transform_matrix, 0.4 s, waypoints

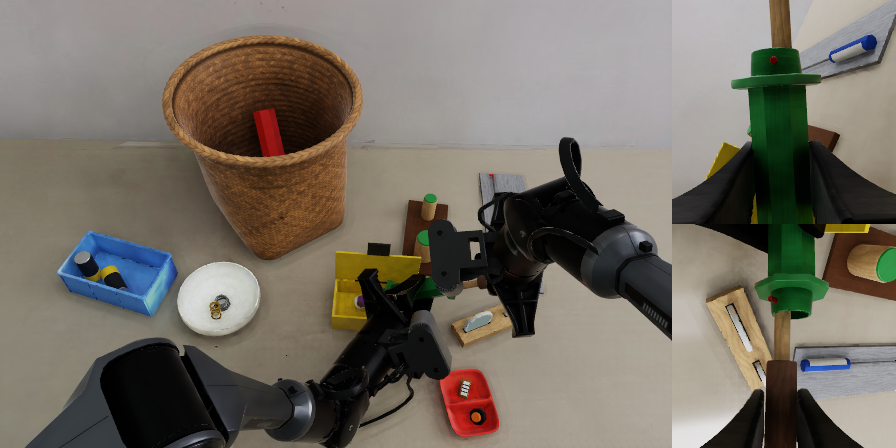R 374 -221 135, 32 -6 -94, 95 6 32, 15. L 391 -132 75, 82 -55 -14, -42 -43 -80, 26. Camera -15 -27 723, 63 1 -78, 2 -100 0
right matrix: -0.033 0.945 0.324 0.374 0.996 0.056 -0.062 -0.221 -0.077 0.321 -0.944 0.135; gripper: 0.015
left matrix: -0.377 -0.422 0.824 0.391 -0.719 -0.428 -0.548 -0.132 0.584 -0.799 -0.142 0.075; gripper: 0.026

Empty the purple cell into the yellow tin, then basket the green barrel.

right matrix: -0.047 0.942 0.332 0.378 0.996 0.069 -0.053 -0.211 -0.073 0.328 -0.942 0.127; gripper: 0.000
left matrix: -0.392 -0.418 0.819 0.389 -0.709 -0.430 -0.559 -0.136 0.586 -0.800 -0.128 0.078; gripper: 0.000
